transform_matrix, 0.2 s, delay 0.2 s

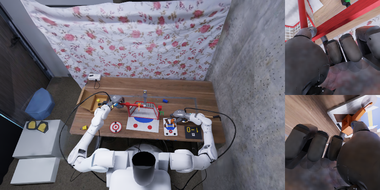R 473 -277 42, -10 24 -97, -90 -44 -2, 21, tips -38 -146 234, -39 -178 235, -13 -139 139, 5 -144 129, 24 -149 124. L 527 187 235, 15 -26 -95, 99 8 13, 9, tips -50 159 220, -51 177 222, -25 148 130, -6 152 122, 13 163 111. Camera -184 -19 1426, 56 3 -82, 3 -100 -1
right matrix: 0.425 -0.900 -0.098 0.473 -0.868 -0.435 0.238 -0.277 -0.257 -0.016 -0.966 0.042; gripper: 0.021; thumb: -0.038 -0.146 0.234; index: -0.039 -0.178 0.235; middle: -0.013 -0.139 0.139; ring: 0.005 -0.144 0.129; little: 0.024 -0.149 0.124
left matrix: -0.045 0.988 0.146 0.527 0.961 0.083 -0.264 0.187 -0.273 0.128 -0.954 0.235; gripper: 0.009; thumb: -0.050 0.159 0.220; index: -0.051 0.177 0.222; middle: -0.025 0.148 0.130; ring: -0.006 0.152 0.122; little: 0.013 0.163 0.111

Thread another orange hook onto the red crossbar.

right matrix: 0.424 -0.899 -0.106 0.471 -0.868 -0.437 0.235 -0.276 -0.257 -0.008 -0.966 0.058; gripper: 0.000
left matrix: -0.046 0.988 0.145 0.527 0.961 0.083 -0.264 0.187 -0.273 0.127 -0.954 0.236; gripper: 0.000; thumb: -0.050 0.158 0.220; index: -0.051 0.176 0.222
